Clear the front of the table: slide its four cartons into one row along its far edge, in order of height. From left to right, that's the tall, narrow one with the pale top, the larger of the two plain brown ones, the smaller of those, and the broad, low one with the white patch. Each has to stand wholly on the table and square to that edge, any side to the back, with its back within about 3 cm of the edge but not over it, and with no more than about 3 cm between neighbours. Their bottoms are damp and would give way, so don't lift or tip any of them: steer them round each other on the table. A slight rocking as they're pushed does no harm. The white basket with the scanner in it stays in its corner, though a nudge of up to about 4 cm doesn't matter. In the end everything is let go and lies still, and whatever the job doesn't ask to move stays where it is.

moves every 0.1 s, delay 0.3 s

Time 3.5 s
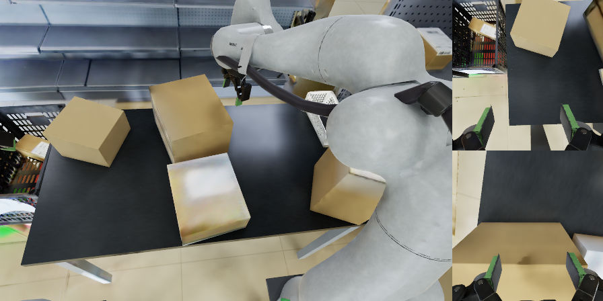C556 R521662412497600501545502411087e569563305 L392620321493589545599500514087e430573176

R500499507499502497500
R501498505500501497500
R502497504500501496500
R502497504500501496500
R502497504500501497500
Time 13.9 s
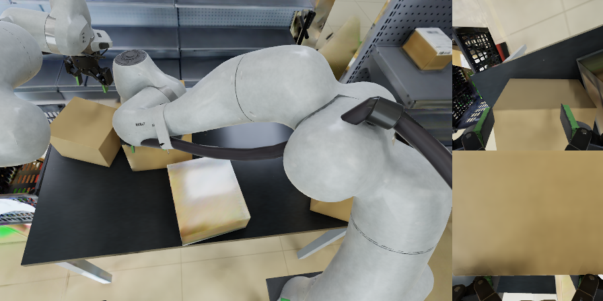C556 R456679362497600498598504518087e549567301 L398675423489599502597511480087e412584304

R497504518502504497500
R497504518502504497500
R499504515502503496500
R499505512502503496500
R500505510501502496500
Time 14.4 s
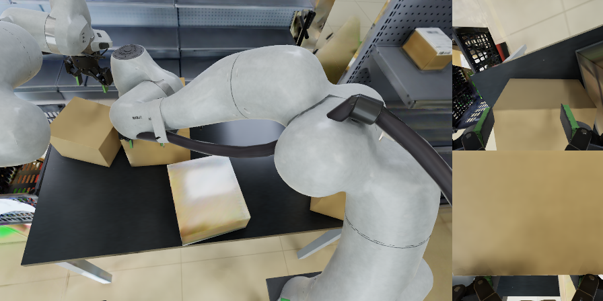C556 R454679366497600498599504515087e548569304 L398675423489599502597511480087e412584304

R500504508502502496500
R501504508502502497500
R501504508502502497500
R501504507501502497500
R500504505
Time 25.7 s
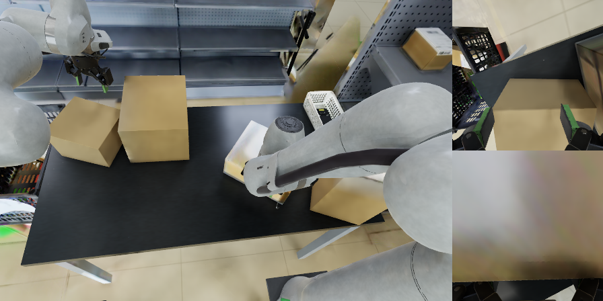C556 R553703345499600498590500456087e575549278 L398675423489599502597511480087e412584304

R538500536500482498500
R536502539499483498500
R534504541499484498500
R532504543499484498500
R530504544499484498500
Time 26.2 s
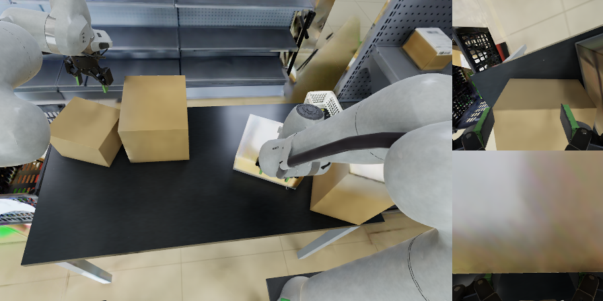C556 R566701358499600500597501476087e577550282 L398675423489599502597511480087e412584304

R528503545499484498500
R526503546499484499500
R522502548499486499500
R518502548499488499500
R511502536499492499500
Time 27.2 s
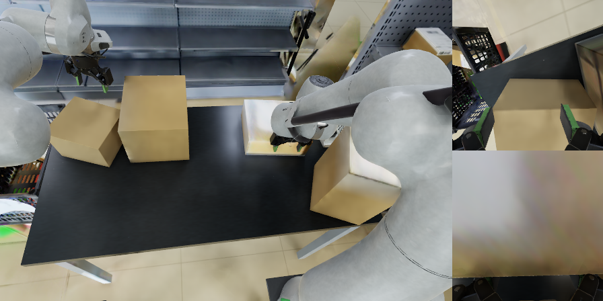C556 R580702387501600500600499507087e578558300 L398675423489599502597511480087e412584304

R502501518500497500500
R501500515500497500500
R501500514
R501500513499497500500
R501500511
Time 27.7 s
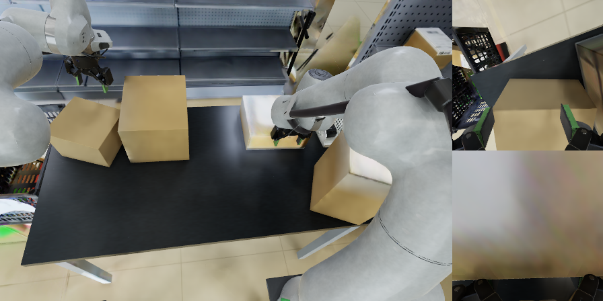C556 R581703395501600500599499511087e578561305 L398675423489599502597511480087e412584304

R501500510
R501500510
R501500508
R501500506
R501500504
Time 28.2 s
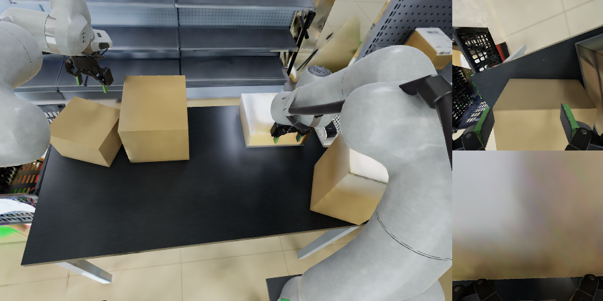C556 R581703398501600500599499513087e578563307 L398675423489599502597511480087e412584304

R501500503
R501500502
hold
hold
hold
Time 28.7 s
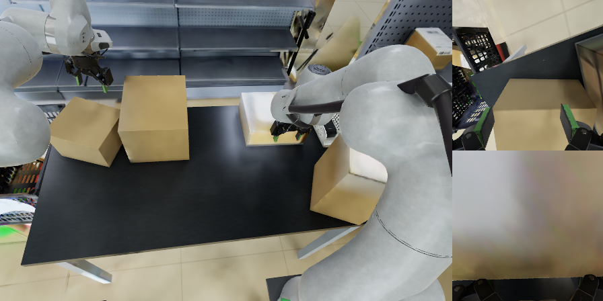C556 R581703399500600499599500513087e579563308 L398675423489599502597511480087e412584304

hold
hold
hold
hold
R501498492 L501510500
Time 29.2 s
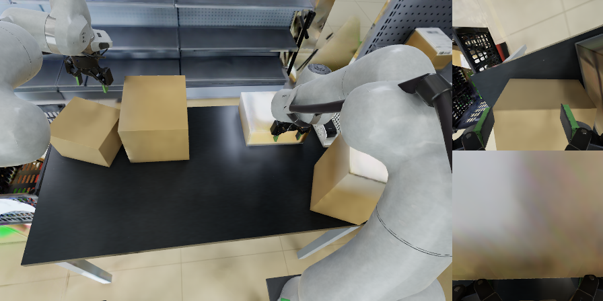C556 R581703399501600499599499514087e579563308 L398675423489599502597511480087e412584304

R502495484 L501521500
R505486483 L501534500
R508477481500502500500 L501543500
R515465482501504499500 L501547498
R521454482501506499500 L500547497
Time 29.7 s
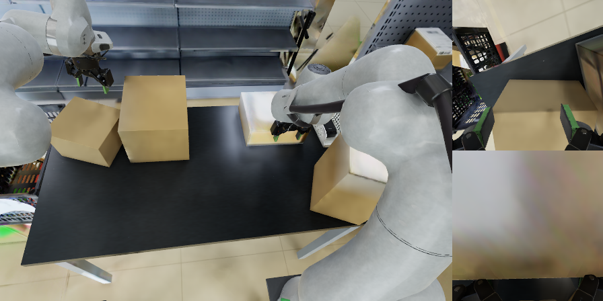C556 R582703399501600499599499514087e579562307 L398680424490599502597511480087e412587306

R524448483501508498500 L500541496
R525446482501510498500 L499535495
R524447482501510498500 L497523490
R523449483501510498500 L495513485
R523451483501510498500 L491503477500498501500
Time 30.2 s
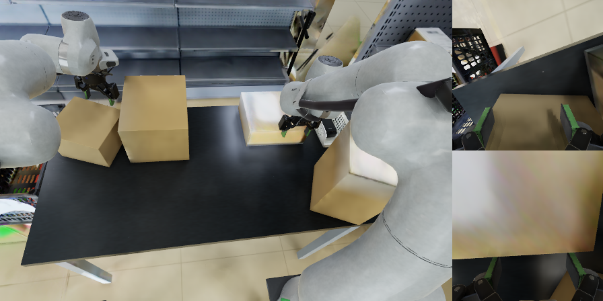C556 R591689399503600500600497508087e581558301 L399697424490600502598510480087e412592309

R523452484501510499500 L487496471499497501500
R523452485501510499500 L478492462499490502500
R523451486502510499500 L471489456499484502500
R523451486502511498500 L468489450499480501500
R522452486502511498500 L467490444499478500500
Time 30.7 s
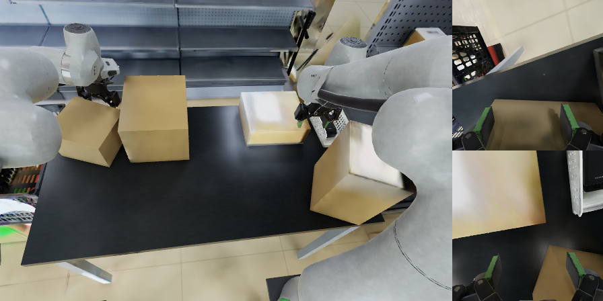C556 R600675397506600500600494499087e583554292 L397701421490600502598510484087e411591308

R522452484502511499500 L470492440499476500500
R521453483503511499500 L472493437499476500500
R522454480503511499500 L477493434499475500500
R521455478503512499500 L481493432499476500500
R520456474504513500500 L485493431499476500500
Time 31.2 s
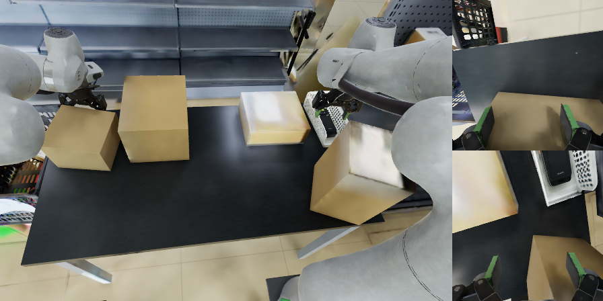C556 R610660396509600502599491487087e585551284 L385700408489599499599511511087e409582303

R519458471505513500500 L488492430499476500500
R518461466505514501500 L492492429499476500500
R516465461506514502500 L496492428499476500500
R513471454507515503500 L501492428500477500500
R510477448507516503500 L505492428500478500500
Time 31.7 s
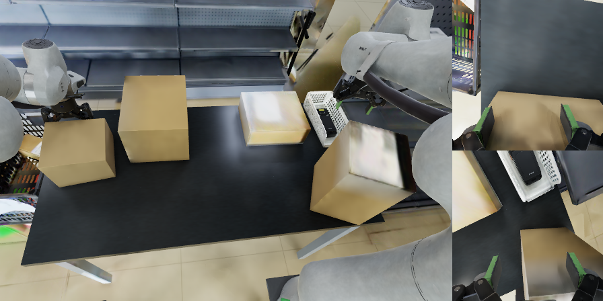C556 R622643390512599505595490470087e586548273 L378700389490599495589511543087e409572294

R506483443508517504500 L510492428500478500500
R503487441508517505500 L513492428500478499500
R502491440509518507500 L516492429500478499500
R501494440510518508500 L518492429500478499500
R502497442511520509500 L521492430500478499500
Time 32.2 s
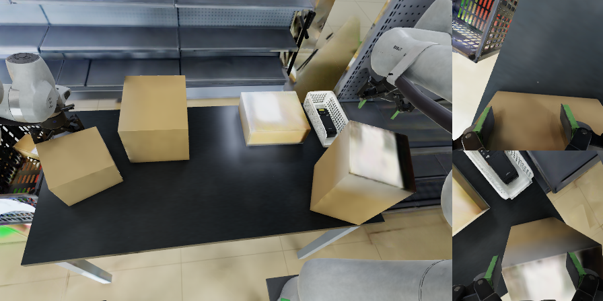C556 R631635378511599508588494452087e586547260 L378700372491599492575512565087e410564286

R503499445512521510500 L524492431501478499500
R505500451512523512500 L529492434501479499500
R508501458512524514500 L532492436501481499500
R510503467512524517500 L536493438501483499500
R513505474511524518500 L538493440501484499500
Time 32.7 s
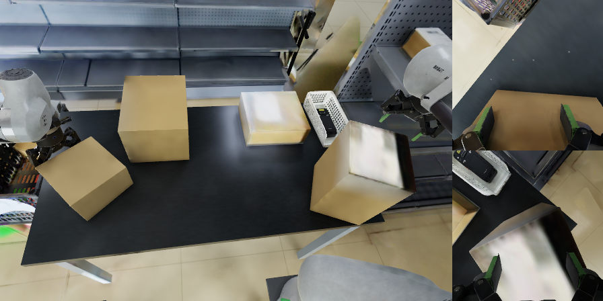C556 R639633359507599513573503432087e585547244 L384699355493599490554512583087e413557276

R515508480509524519500 L540493442501484499500
R517510484507524520500 L540493443501484500500
R518514487505524521500 L542493445501484500500
R521517490502524521500 L543493446501485500500
R523522494499523521500 L545493450501486500500
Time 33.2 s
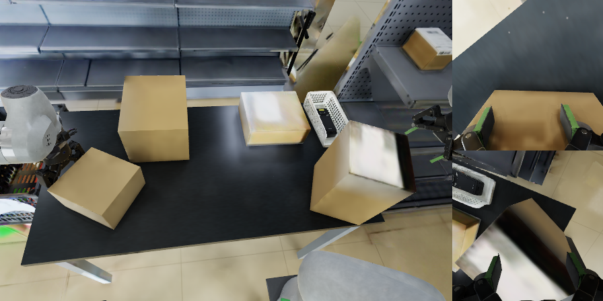C556 R651634347496598521548520414087e585548238 L396698340496599489534512593087e415552265

R524527497497523522500 L546493453501488500500
R521534499495522521500 L548493457501490500500
R520539499493522521500 L550494460501491500500
R515544500492521520500 L551494463501492499500
R511546500491520519500 L551495464501492499500
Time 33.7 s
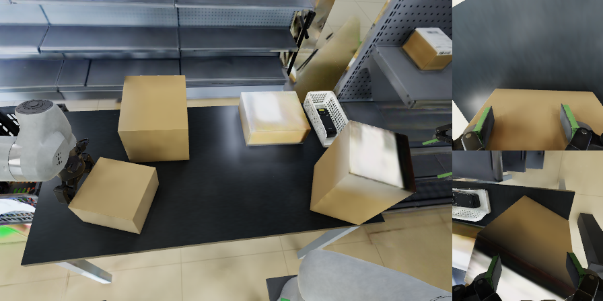C556 R661641341480595522516526405087e590548246 L412697329498599488515512598087e417549256

R508548501490519517500 L550495466501492499500
R506548501490518516500 L549495467501491499500
R504547502490517514500 L549495470501492499500
R504546502491517514500 L548495472502493499500
R503535503493514511500 L547496474501494500500
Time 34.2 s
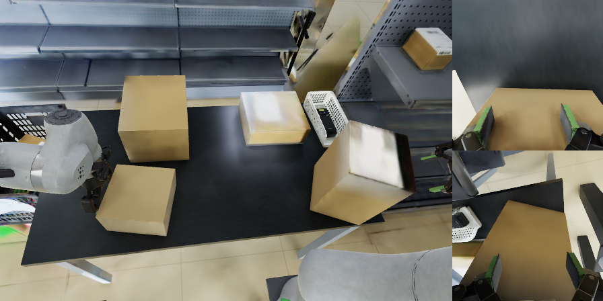C556 R666660337465593514488511401087e598549267 L432696323499599488502513599087e420547250

R502525504496511509500 L547496476501495500500
R501512506499508506500 L546497478501495500500
R499502508501506504500 L547497481501495500500
R498496509503505503500 L547497484501495500500
R496494509503505502500 L547499487501496500500
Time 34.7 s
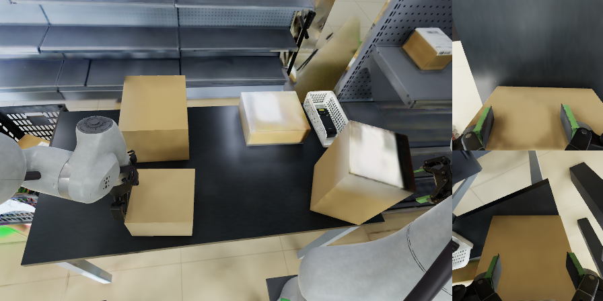C556 R667673336458590508477498403087e603552281 L449696319500599488495512599088e423547249

R496494508504505502500 L548501490500496500500
R495495508504504503500 L548503492499497500500
R495496506503503502500 L548505494
R496497503502502501500 L549507496
R497498502 L547508496
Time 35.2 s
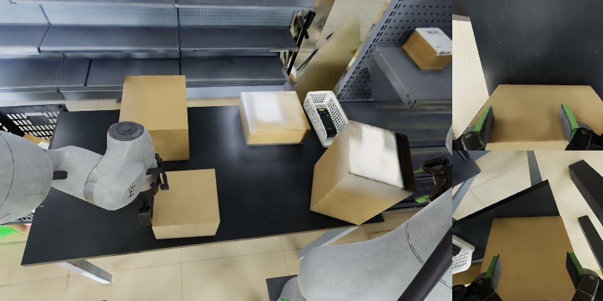C556 R668673337457590510474498403087e603553283 L469694318501600490489510599088e427548250

R497498502 L543508496
R497498501 L533507496
R497499501 L526507496499500502500
R497499500 L520506496
R498499500 L516505496
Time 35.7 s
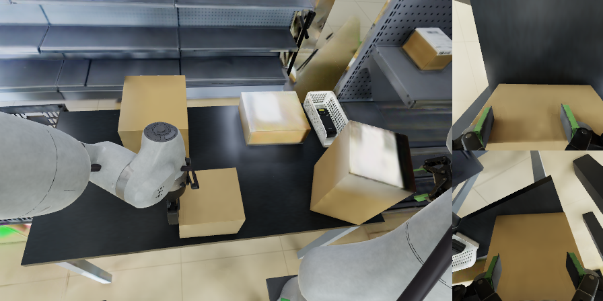C556 R667672338456589512473499404087e603553283 L485694319503599490488510599088e431550255

R498499499 L513504496
R498499499 L509504496500501503500
R498499499 L506504496500501503500
L505504496500502503500
L504504496500502503500
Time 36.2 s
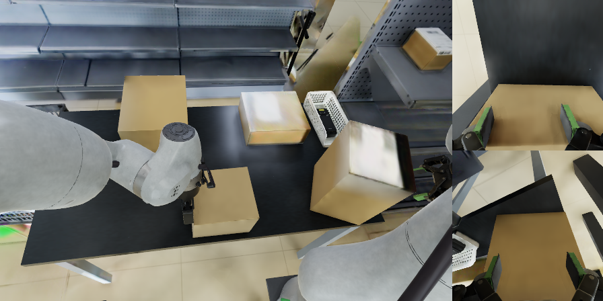C556 R667672338456589512473499404087e603553283 L493695319504599489486511598088e435551259

L505504496500502503500
L503504496500502503500
R502501499 L500504496500502504500
R502501500 L497504495500502504500
R502501500 L496504495500502504500
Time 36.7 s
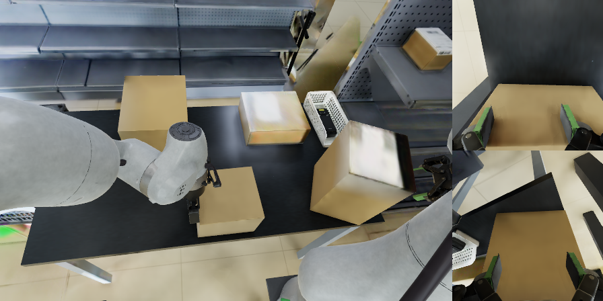C556 R666671338456589512473500404087e603553282 L497695320505599489486512598088e436552260

R502501500 L495503495501502503500
R502501500 L495503495501502503500
R502501500 L495503496500502503500
L495502496
L495502497
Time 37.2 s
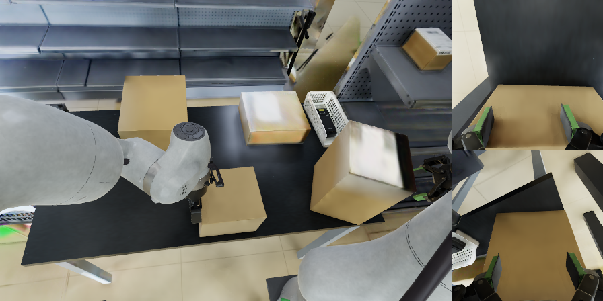C556 R666672338456589512472500404087e603553282 L497696320503599489487511598088e436552261

L496501499
L497500500
L497500500
L497500500
L497500500
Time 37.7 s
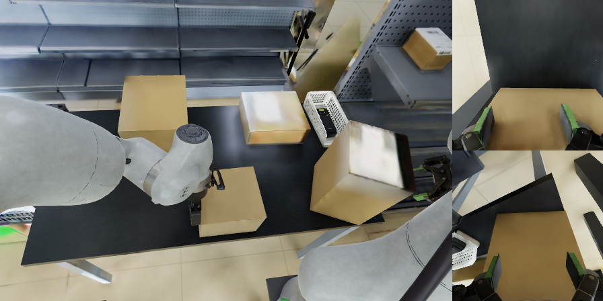C556 R667672338456589513472500404087e603553282 L497696319501599488488512599088e437553261

L498500500
L498500500
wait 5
L492497500
L485494499
L482485497502503498500
L482474495504506497500
L484461491508513495500
L485452486511518492500
L490450483512522492500
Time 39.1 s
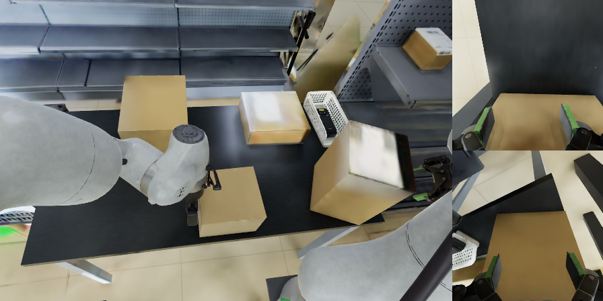C556 R667672338456589512473500404087e603553282 L493696318500599489489511599088e435551258

L494452480513524491500
L504459479512525492500
L512466480511526493500
L520475481510526494500
L526480483509527495500
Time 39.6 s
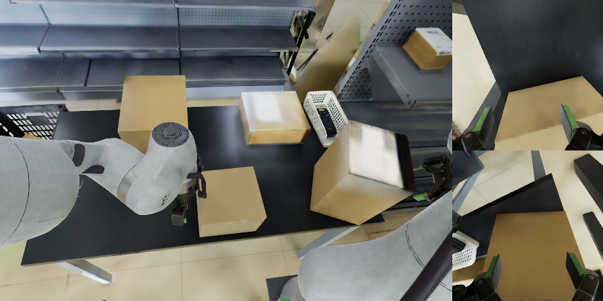C556 R667672338456589512473500404087e603553282 L490681316505600501515498599088e427547243

L530485484508527496500
L532488485508528497500
L533488486508528497500
L533488486509528498500
L532488487509528499500
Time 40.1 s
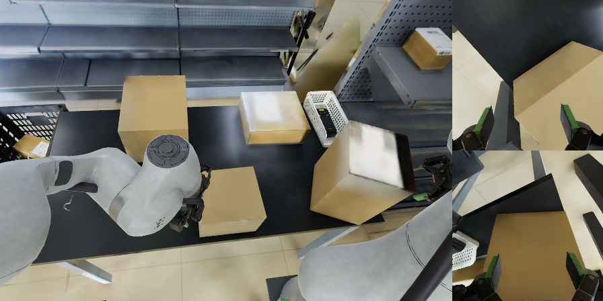C556 R667672338456589512473500404087e603553282 L498675311510599510546486588088e423546234

L532488487510528500500
L533490488510529500500
L534491488510529500500
L535493489510528501500
L535495490510527501500
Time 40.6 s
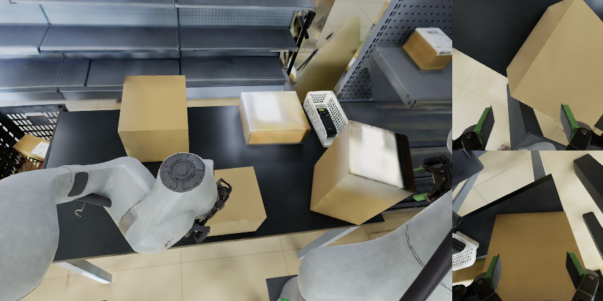C556 R667672338457589512473500404087e603553282 L510672305515597518575477563088e424546232

L528497493507520501500
L527499494506518500500
L526501495505517500500
L526502496505516500500
L524502496504514501500
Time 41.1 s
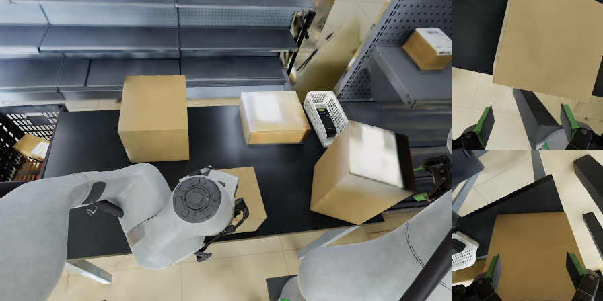C556 R667672338457589512473500404087e603553282 L517670302518595524588474540088e425546232

L523502496503513501500
L522501497503512500500
L521501498503511500500
L520501498503510500500
L519501499502509500500
